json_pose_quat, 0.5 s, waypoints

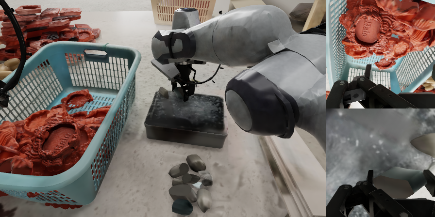R 730 -74 93, 0 0 -100, 86 51 0, 75. L 344 366 390, 47 1 -88, -2 100 0, 88. Camera -4 36 672, 75 -4 -66, -5 -100 0
{"right": {"position": [0.730, -0.074, 0.093], "rotation": [0.001, -0.497, -0.868, -0.002], "gripper": 0.075}, "left": {"position": [0.344, 0.366, 0.390], "rotation": [0.242, -0.008, 0.970, 0.003], "gripper": 0.088}}

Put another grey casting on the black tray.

{"right": {"position": [0.728, -0.075, 0.094], "rotation": [-0.001, -0.500, -0.866, 0.001], "gripper": 0.088}}
